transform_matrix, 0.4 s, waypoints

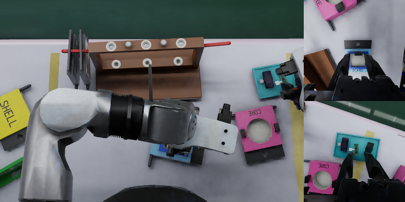R 304 -250 21, 48 16 -86, 33 -95 0, 25. L 196 -56 31, -4 -18 -98, -98 21 0, 33. Camera 87 5 847, 22 1 -98, 0 -100 -1
right matrix: 0.816 0.327 0.477 0.304 0.283 -0.945 0.164 -0.250 0.504 0.001 -0.864 0.021; gripper: 0.025
left matrix: -0.212 -0.977 -0.037 0.196 -0.961 0.215 -0.176 -0.056 0.180 -0.001 -0.984 0.031; gripper: 0.033

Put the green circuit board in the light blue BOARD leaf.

right matrix: 0.816 0.331 0.473 0.303 0.287 -0.944 0.164 -0.249 0.501 0.002 -0.866 0.020; gripper: 0.019
left matrix: -0.209 -0.977 -0.044 0.195 -0.961 0.214 -0.176 -0.056 0.181 0.006 -0.983 0.031; gripper: 0.032
